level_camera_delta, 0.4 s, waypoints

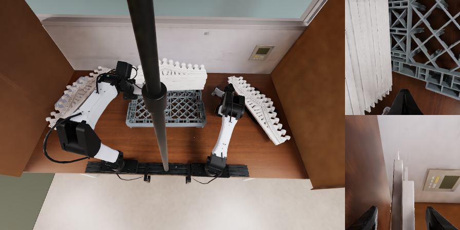R 422 808 707, 42 2 91, 0 -100 3, 46. L -206 637 519, 10 86 50, 4 50 -86, 0. Camera 863, 0 86 50, 100 0 0

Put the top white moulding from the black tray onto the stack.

R472485440497500501501 L500500500500500500500
